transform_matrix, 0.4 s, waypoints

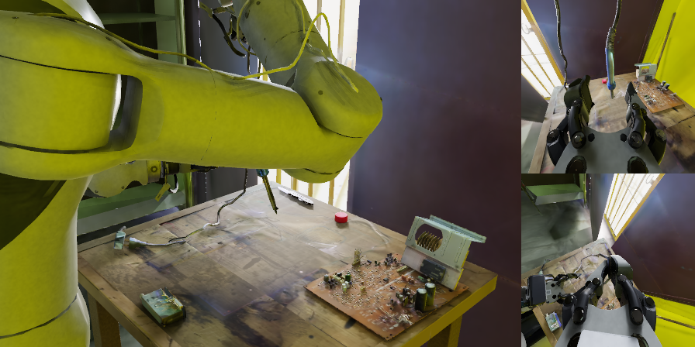R 478 158 433, 53 69 -50, 85 -43 30, 4. L 411 149 219, 98 -20 1, -20 -98 3, 57. Camera -90 -696 553, 52 77 -36, 83 -56 0
right matrix: 0.009 0.849 0.528 0.478 0.581 -0.434 0.689 0.158 0.814 0.301 -0.497 0.433; gripper: 0.004
left matrix: -0.004 -0.198 0.980 0.411 0.031 -0.980 -0.198 0.149 1.000 0.029 0.010 0.219; gripper: 0.057

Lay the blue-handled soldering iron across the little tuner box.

right matrix: 0.008 0.849 0.529 0.478 0.581 -0.434 0.688 0.157 0.814 0.302 -0.497 0.433; gripper: 0.000
left matrix: -0.153 -0.104 0.983 0.437 0.111 -0.990 -0.087 0.136 0.982 0.096 0.163 0.218; gripper: 0.052
